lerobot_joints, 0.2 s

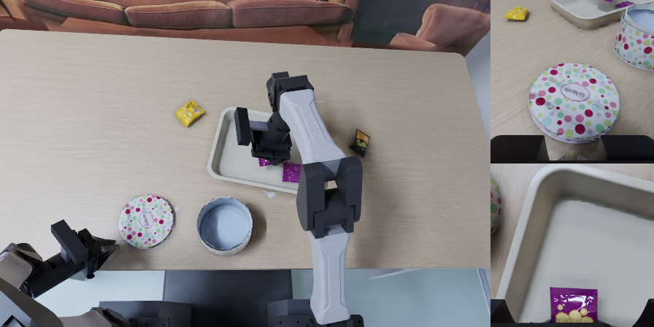R joints 10 135 119 -79 -19 -86, 426 -136 47, -14 31 -94, 99 10 -11, 46. L joints 53 89 32 -48 59 107, 195 273 17, 60 -63 -49, -72 -70 1, 12. Camera 51 -35 838, 41 -2 -91, -1 -100 2
{"right_j1.pos": 9.8, "right_j2.pos": 135.2, "right_j3.pos": 119.0, "right_j4.pos": -78.9, "right_j5.pos": -19.0, "right_j6.pos": -86.2, "right_grip.pos": 62, "left_j1.pos": 53.0, "left_j2.pos": 89.4, "left_j3.pos": 32.0, "left_j4.pos": -48.2, "left_j5.pos": 59.2, "left_j6.pos": 107.1, "left_grip.pos": 16}

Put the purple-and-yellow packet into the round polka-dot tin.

{"right_j1.pos": 16.7, "right_j2.pos": 119.4, "right_j3.pos": 109.3, "right_j4.pos": -80.6, "right_j5.pos": -17.9, "right_j6.pos": -86.9, "right_grip.pos": 39, "left_j1.pos": 53.0, "left_j2.pos": 89.4, "left_j3.pos": 32.0, "left_j4.pos": -48.2, "left_j5.pos": 59.2, "left_j6.pos": 107.1, "left_grip.pos": 16}
